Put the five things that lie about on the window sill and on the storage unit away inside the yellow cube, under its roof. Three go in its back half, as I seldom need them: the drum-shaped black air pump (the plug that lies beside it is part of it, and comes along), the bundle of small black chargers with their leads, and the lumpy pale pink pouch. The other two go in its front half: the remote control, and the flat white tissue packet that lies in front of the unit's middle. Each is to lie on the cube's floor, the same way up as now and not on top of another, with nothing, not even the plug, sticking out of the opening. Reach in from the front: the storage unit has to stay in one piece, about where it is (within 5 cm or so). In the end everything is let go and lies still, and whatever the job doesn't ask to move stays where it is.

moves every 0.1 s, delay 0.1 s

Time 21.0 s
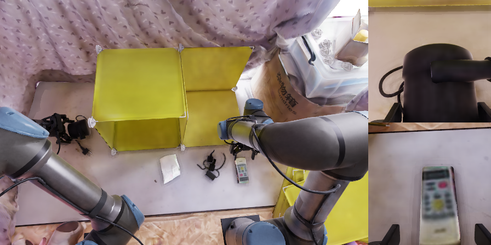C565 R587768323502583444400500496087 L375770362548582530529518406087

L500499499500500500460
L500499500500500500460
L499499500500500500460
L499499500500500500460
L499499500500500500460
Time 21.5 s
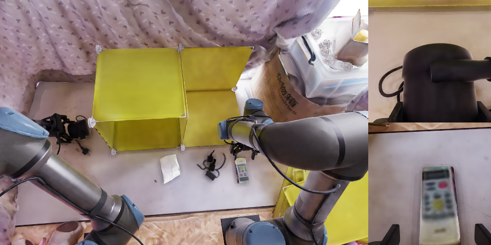C565 R587768323502583444400500496087 L375770361548582530529517406082

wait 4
L501496498499499501490
L507489492496497503490
L515479482493494507490
L523470471490491510490
L528463460489488513490
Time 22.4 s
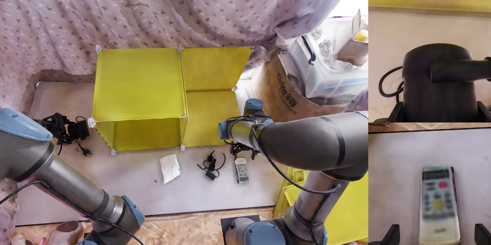C565 R587768323502583444400500496087 L378765357542587527533514406082

L532459451489484515490
L535459443490481518490
L535461438491478519490
L534466434493477520490
L532471432496476520490
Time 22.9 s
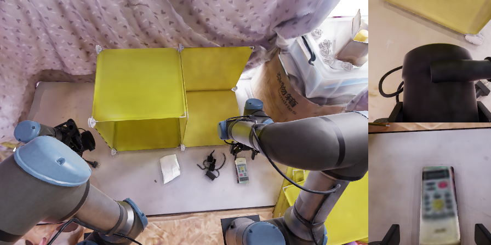C565 R587768323502583444400500496087 L392747332511597520555511417082

L528477434499477519490
L524483440501478517490
L519488449503482514490
L514493460503486511490
L509496475502491507490
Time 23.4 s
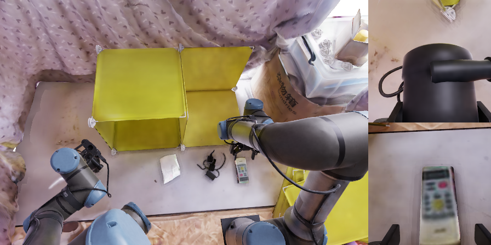C565 R587768323502583444400500496087 L403738305478596517575528440082

L504499489501496503490
L502500498
hold
hold
hold
